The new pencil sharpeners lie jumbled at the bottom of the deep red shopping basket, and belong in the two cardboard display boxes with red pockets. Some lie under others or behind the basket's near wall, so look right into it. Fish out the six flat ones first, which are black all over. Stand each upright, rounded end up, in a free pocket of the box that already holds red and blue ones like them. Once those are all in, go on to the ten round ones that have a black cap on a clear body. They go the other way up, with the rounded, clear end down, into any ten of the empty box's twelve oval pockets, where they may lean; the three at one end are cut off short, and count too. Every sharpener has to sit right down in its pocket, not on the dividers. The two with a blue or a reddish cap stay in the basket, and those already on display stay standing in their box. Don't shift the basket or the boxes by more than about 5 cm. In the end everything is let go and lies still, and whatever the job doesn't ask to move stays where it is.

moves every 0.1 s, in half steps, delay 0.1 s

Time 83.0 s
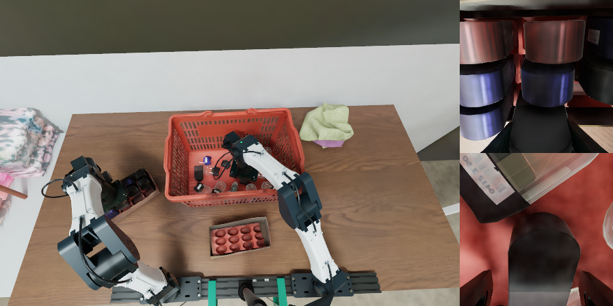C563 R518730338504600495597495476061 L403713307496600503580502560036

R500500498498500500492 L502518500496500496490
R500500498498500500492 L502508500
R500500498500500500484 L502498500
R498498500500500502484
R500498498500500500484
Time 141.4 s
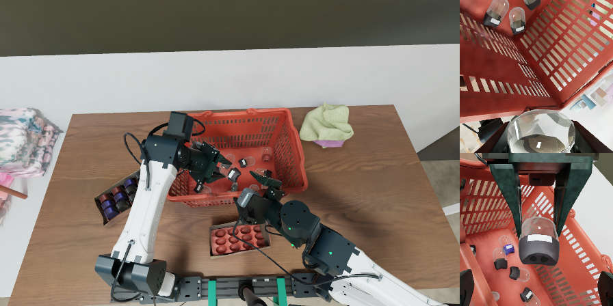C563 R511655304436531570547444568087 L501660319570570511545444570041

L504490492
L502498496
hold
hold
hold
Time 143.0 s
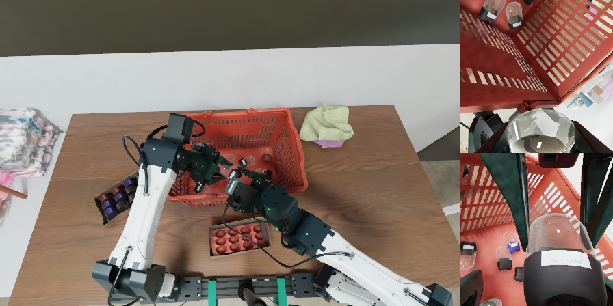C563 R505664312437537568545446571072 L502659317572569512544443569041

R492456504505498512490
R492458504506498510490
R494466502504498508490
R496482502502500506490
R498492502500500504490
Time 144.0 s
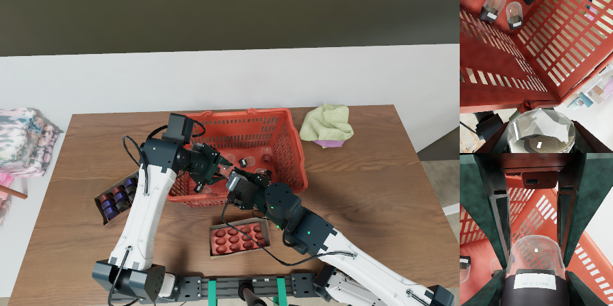C563 R504658314435532569548446570040 L502659317572569512544443570041

R500502500500500500495
R502502500500500500495
R500502500500500498505
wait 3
L500500502500500500520
L500498502500500500520
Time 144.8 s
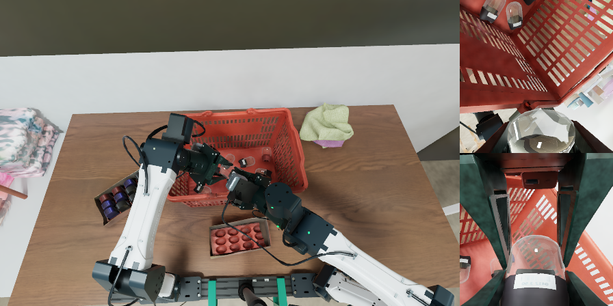C563 R504658314435532569548446570040 L502659317572569512544443570045

L500500502500500500511
hold
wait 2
R511494476502496492500 L476480497504504502500
R522490455503490484500 L454462494508508504500
R517482427512476466500 L444462503534526510500
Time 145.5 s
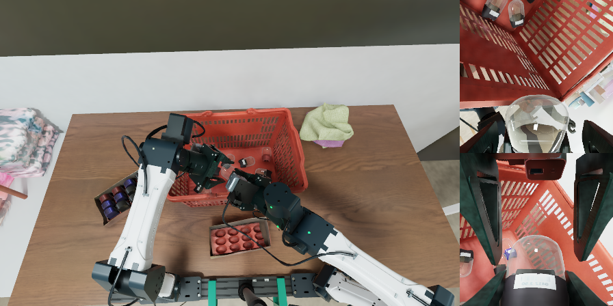C563 R506662311437539567542446573040 L499656314571570510545445570060

R506468412522462455500 L443480519557544517500
R492474416529450443500 L457508522569562523500
R485490425531446437500 L467522522575570529500
R481508437531442433500 L471532523575574533500
R477524445531440431500 L471536523574574535500
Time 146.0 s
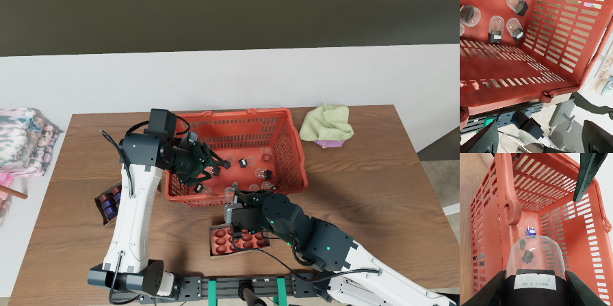C563 R507660295437557553501433574040 L493652315568572514566431531060

R476540457531438431500 L471540525572576537500
R476546465531434431500 L471546525570578539500
R477554473529432431500 L473548521562574537500
R477560477527432433500 L475548519556568535500
R477568481523430435500 L479542517545556530500
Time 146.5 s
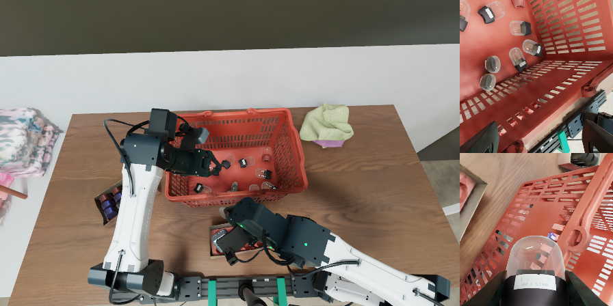C563 R503670287452579537441439553040 L491655318562576518577445468060

R477572485521428435500 L481536513533544526500
R477582487517426437500 L486528509519528517500
R478588489515424439500 L488524507509516512500
R484592489510434448500 L490522506504508508500
R488594491508442456500 L492520506500504506500
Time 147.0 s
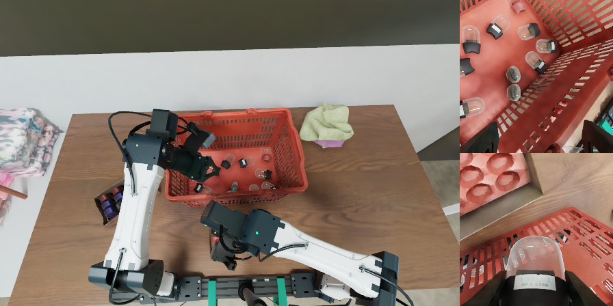C563 R499687284476593526405471515040 L489658319558579520572461442060

R494578492505460470500 L492520506
R498568494505474482500 L492518506
R506548492503484488500 L494516504
R512536491500490490500 L496514506
R510528490500494492500 L496510506
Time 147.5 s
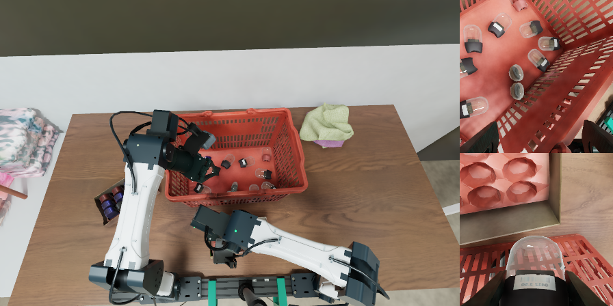C563 R497697284483595524401484495040 L488659319557580519572463441060

R510526492500496492500 L498506504
R510524492500496492500 L498504502
R510524492500496492500
R508520492500498494500
R506512496
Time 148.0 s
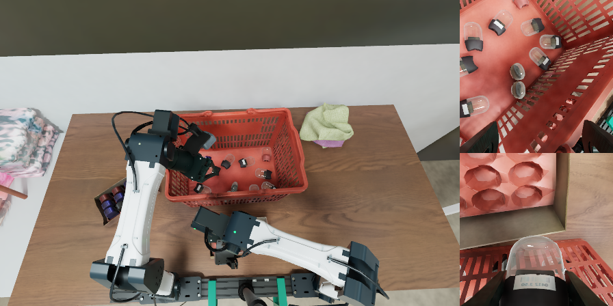C563 R498700283485596524401487492040 L488661319557581518572463441060

R502506498
hold
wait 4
R498504496496498500500
R496510492494498500500
R494526494492498496500
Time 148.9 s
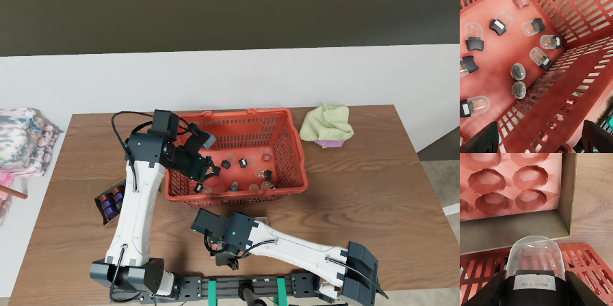C563 R498701283486596524401488492040 L488661320556580518572463441060

R494540496492498492500
R494554496491498488500
R494556496491498488500
R494552496490498490500
R494546496492498492500
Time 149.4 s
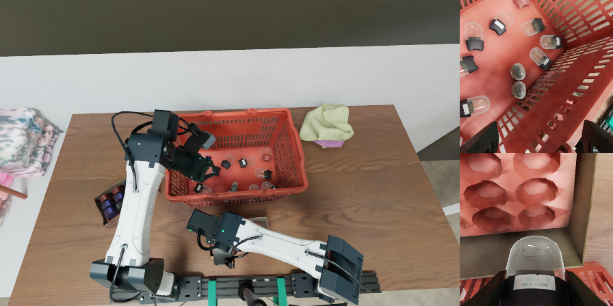C563 R497710283494598521400495492040 L488661320556580518572463441060

R496536494492498494500
R498530494492498494500
R498526494494498496500
R496524496494498498500
R496524496494498496500
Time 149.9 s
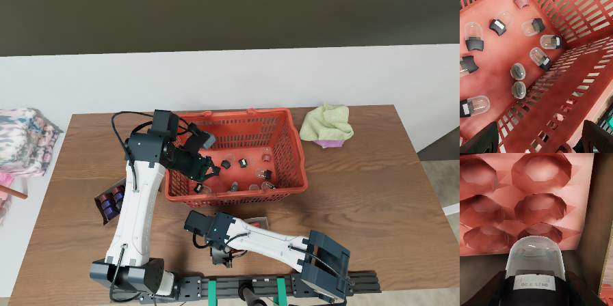C563 R497718283499598519400501492040 L488661320556580518572463441060

R496526494494498496500
R496522496494498498500
R494514496
R498508496
R498504494
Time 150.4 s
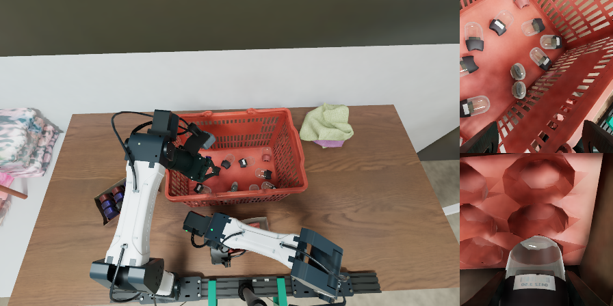C563 R496722284501598518400503492040 L488661320556580518572463441060

R500504494
R498502494
R498502494
R498502494
R498502496
hold
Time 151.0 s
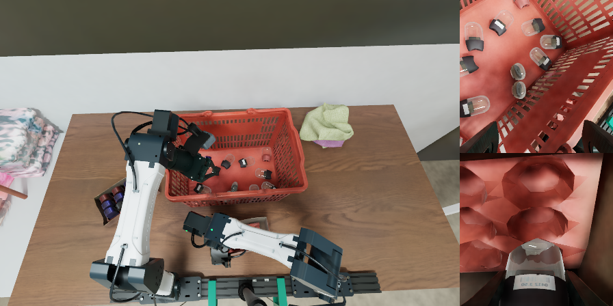C563 R496722283501599517400503492040 L488661320556580518572463441060

hold
hold
hold
hold
R500498502500502500514
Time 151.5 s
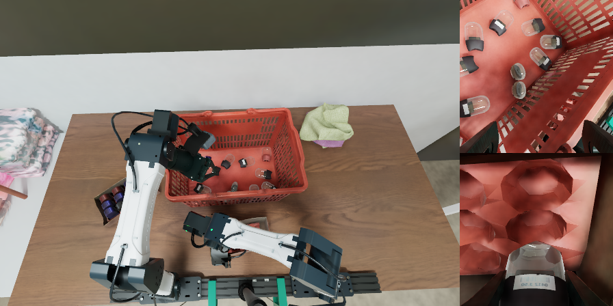C563 R496722283501599516400502491040 L488661320556580518572463441060

R500498502500502498505
hold
R498496504
R496492504
R496492504
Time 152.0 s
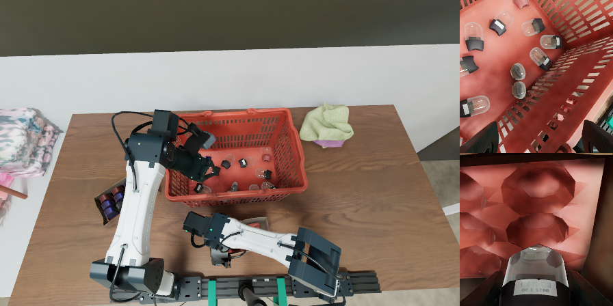C563 R496723283502599516400503491045 L488661320556580518572463441060

R498494504
hold
hold
R500472502
R500448502
R494412504504504506500 L498512508508516508500
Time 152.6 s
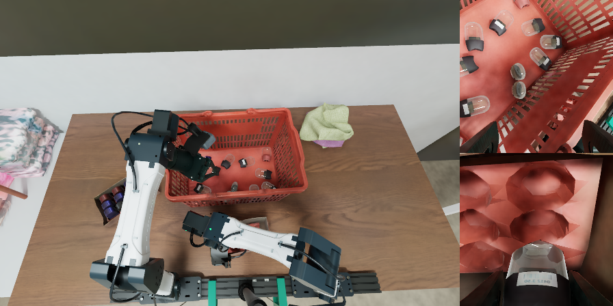C563 R497721282503599515401505491045 L488661320556580518572463441060

R494388504508506510500 L493526514515530517500
R496366506521526531500 L491546526523554529500
R496354508534546550500 L486566535530572541500
R506360508537562560526 L484574539534586548500
R516382507533572564526 L484570535536596550500
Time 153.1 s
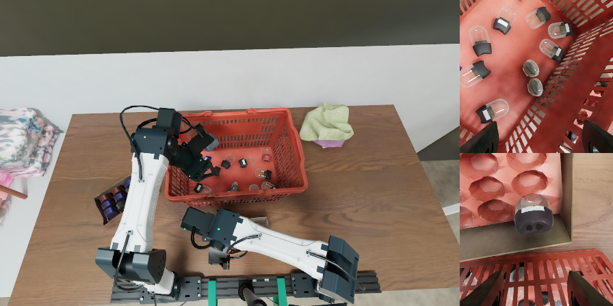C563 R496699283492597524401491504052 L486668323551585513560476424060

R523408513525580565512 L487566529534604548500
R525420517519582567500 L487570525530608545500
R527424523513582571500 L485576521526610543500
R527424527511582575500 L483582517522612541500
R527428531504580578500 L484590509516600535500
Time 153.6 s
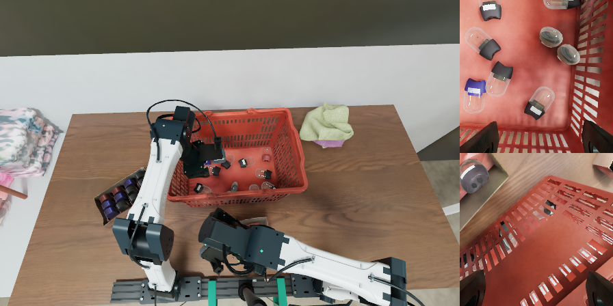C563 R497677287466579551432442545071 L483683329532595502503501400060

R526432535502580580500 L482600501511588531500
R526438539498578584500 L482612491503566524500
R526440541496576586500 L483616483499548520500
R530442543492572588500 L483614477495532514500
R532442548492570590500 L485608473496522510500
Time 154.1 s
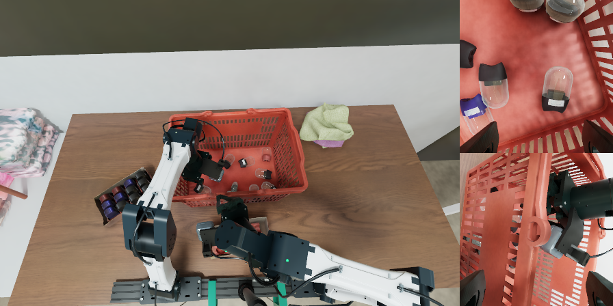C563 R497665293456558568490421561071 L480702329521598499468506405060

R532448548490564586500 L487584477498516508500
R534454548490560580500 L489564477498512508500
R532466538493548564500 L493534488498510506500
R529476529494538552500 L494514492498508506500
R525488517496526534500 L496506498500508504500
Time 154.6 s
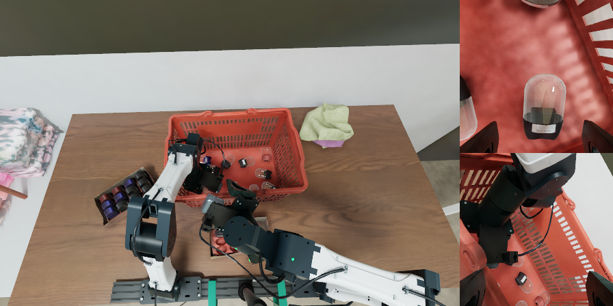C563 R498655301457540581548434558071 L479716325519598496462503407060

R524492511499518520500 L498506498500506504500
R520498505500512510500 L496506498500506504500
R518498505502508508500 L496506498500506504500
R518498503502506506500 L498504498500504504500
R516498503502506504500 L498504498
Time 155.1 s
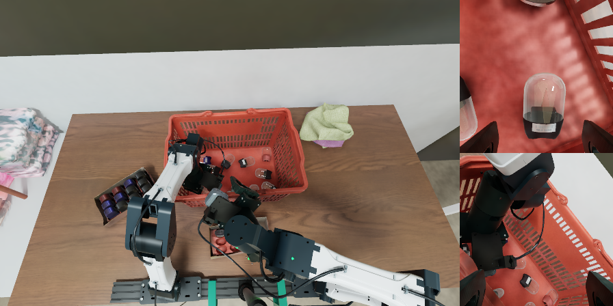C563 R499654302459537583558440555071 L478716325519598496461503408060

R514496503502504504500 L500504498
R510496502 L502504498
R506500502
hold
hold
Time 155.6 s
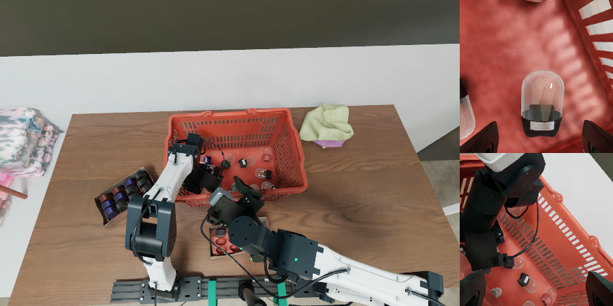C563 R501653303461536585561441553071 L478717325517598496460503408060

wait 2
L512520497494508494500
L522540495491516486500
L527558489483516483500
L527564483479512483500
L523548485483508487500
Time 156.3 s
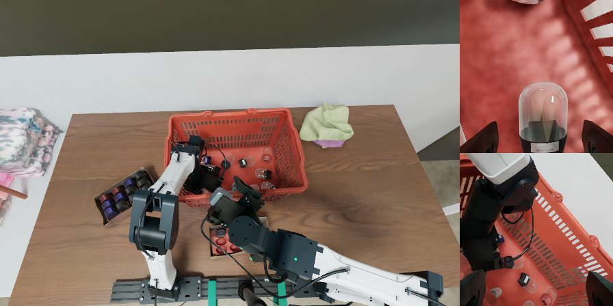C563 R501653303461536585561441553071 L479723324520597489455499411060

L518532491488504489500
L514514495494502490500
L514506499496502492500
L512502499496500492500
L510502498498500494500
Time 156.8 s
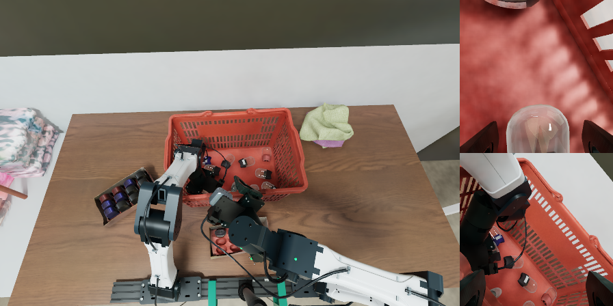C563 R501653303461536585561441553071 L480729323522596483453495412060

L510500500498500494500
L510500498498500494500
L510500500498500494495
L506500500500500496495
L504500502500500498490
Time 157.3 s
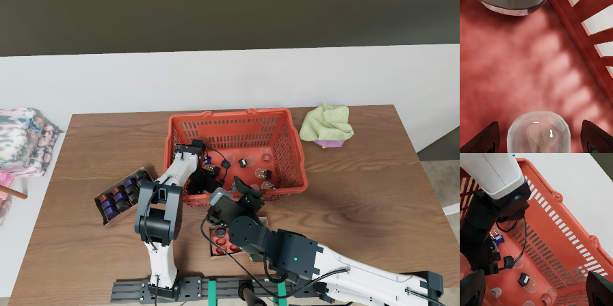C563 R501653303461536585561441553071 L481729322524595482453495412057

L502498502500500500490
L500498502500500500490
L500498504502500500490
L500498504502500500490
L500498502502500500490
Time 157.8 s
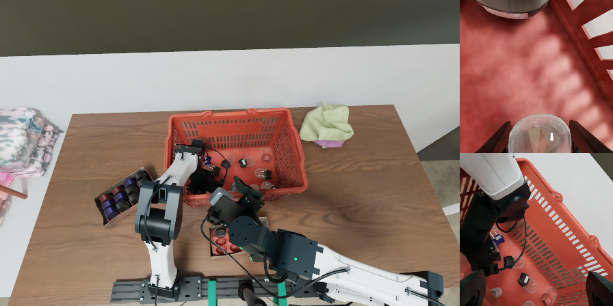C563 R501653303461536585561441553071 L482729322525595481453495412040

L500498502500500500490
L500498502500500500495
L500498502502500500495
L500498504502500500495
L500498502500500500505
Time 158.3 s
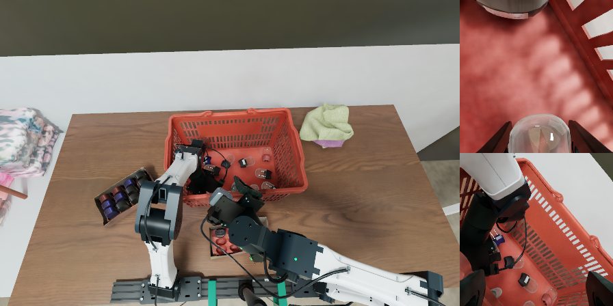C563 R501653303460536585561441553071 L482729322525595482453495412040

hold
L500498504
L500498504
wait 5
R477494481500510502517 L506476504500496500500
R456488460498518506517 L510450510500494500500
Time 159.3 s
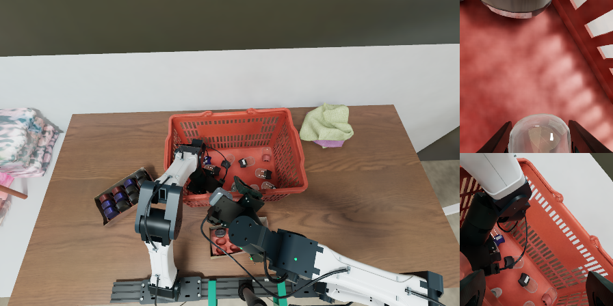C563 R501653303461536585561441553075 L482729323525595482453496412040

R451492486498518506508 L513414515500474496500
R461494524501516512500 L519388519502456492500
R484490533504514510500 L521370517501434488500
R491488522502510506500 L519354521503418484500
R494486508502506504500 L519358517497406482500
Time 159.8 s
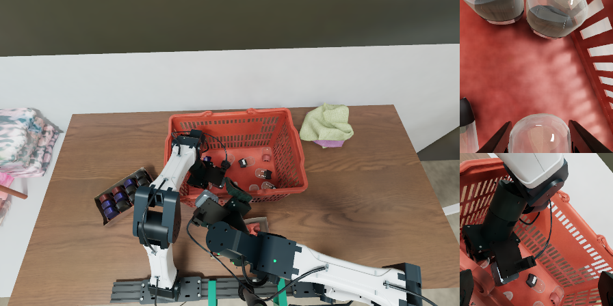C563 R494656302465537586564442550087 L485711327532594489475497403040

R494484506502506506500 L516366511489398479500
R496484506502506506500 L514378507479394477500
R496484506502504506500 L516384505473392477500
R496488504 L514390503469392477500
R498492504 L512394499465392474500
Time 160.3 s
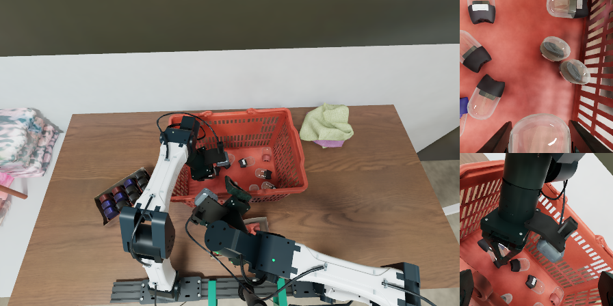C563 R494654302466536587565443549087 L489693330543590502527489404040

R498496502 L506402494463392474500
L502406492459392474500
L497412488457392472500
L493416488455394472500
L489422483453396470500
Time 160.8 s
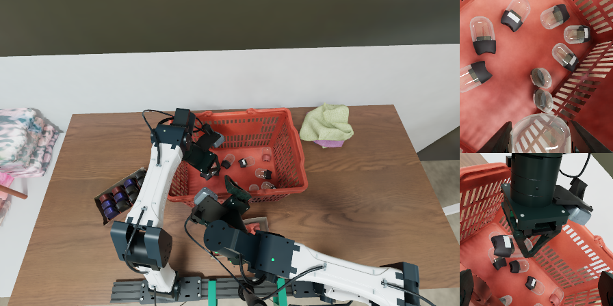C563 R493654302466535587566443549087 L491679331550586511574464443040

L487424481451396468500
L485426477452398466500
L485426473452400466500
L490428465454408466500
L492434458455416468500
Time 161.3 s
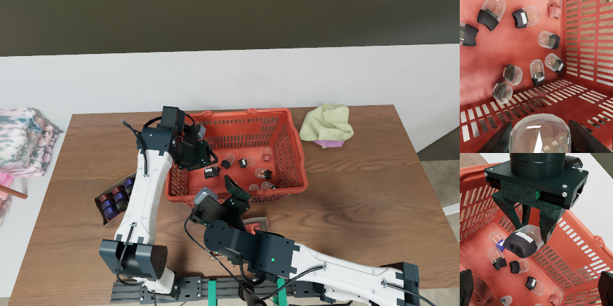C563 R493654302466535587566443549087 L489668329555581519582443505040

L498448452465436474500
L500462446473454481500
L500482458480470489500
L499492472486482493500
L497500480488490497500
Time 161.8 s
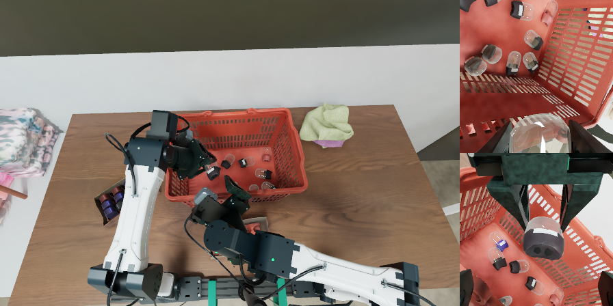C563 R493654302466535587566443549087 L489659323558577526567437538040

L497502482492492498500
L499502484494494498500
L499500484496496498500
L499498486
L498494490
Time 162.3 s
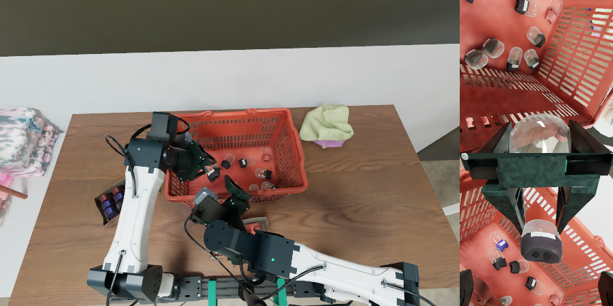C563 R493654302466535587566443549087 L489660322558578524565438543040

L500496494
hold
hold
hold
hold
